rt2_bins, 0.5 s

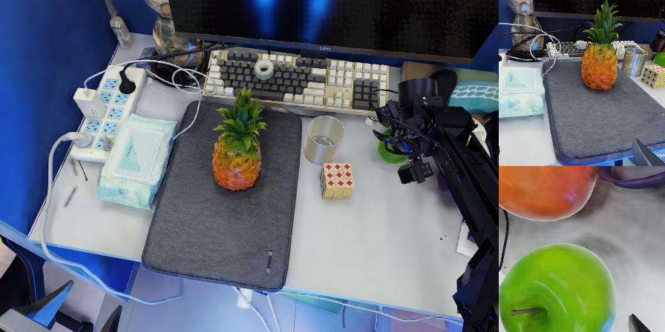R 567 -327 61, 40 -17 -90, -89 -31 -34, 88. L 231 219 166, 91 -41 -8, -41 -91 11, 88. Camera 139 -18 764, 47 0 -88, 1 -100 0

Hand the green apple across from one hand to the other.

0 134 125 114 127 128 127 12 128 128 128 128 128 128 0
